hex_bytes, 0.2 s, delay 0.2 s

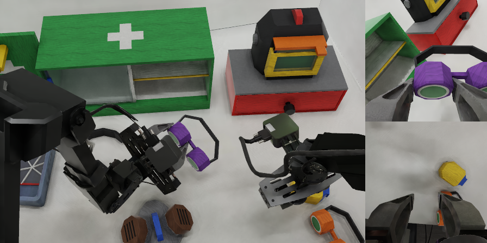R 207 702 302, 3 99 15, 91 -9 40, 40. L -14 701 427, 58 27 77, 58 52 -63, 44. Camera 826, 0 83 55, 100 0 0

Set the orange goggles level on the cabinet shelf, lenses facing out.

7858DE89884B7AA88947474F7B9895A026D2544FFF
